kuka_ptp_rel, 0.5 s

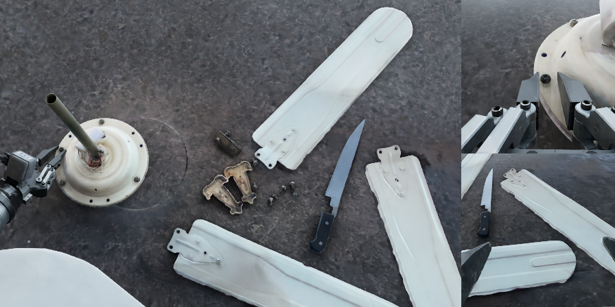R joints -114 72 27 122 12 -14 2, 289 -200 208, 79 15 -60, 16 -99 -3, 101. L joints 105 -60 -36 -71 -40 -26 9, 236 517 61, 86 15 -49, 18 -98 0, 17. Camera 111 -15 1172, 28 21 -94, 60 -80 0

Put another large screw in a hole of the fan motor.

L: PTP_REL {A1 11.24, A2 3.37, A3 -3.39, A4 -14.63, A5 -2.83, A6 9.60, A7 -2.77}
L: GRIP(16.5)
